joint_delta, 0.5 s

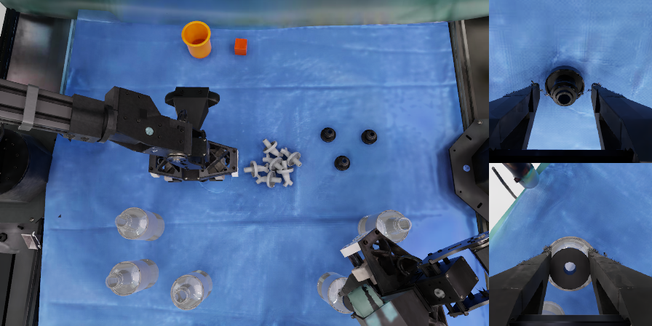R joints 30 -7 33 5 31 -4, -216 -127 161, -30 47 -83, 85 53 0, 26. L joints 1 13 29 -1 47 -90, 0 115 22, 0 0 -100, 1 -100 0, 37. Camera -142 5 680, 24 4 -97, 1 -100 -4

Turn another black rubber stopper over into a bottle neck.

R496488492504525495518 L500502500500503500463
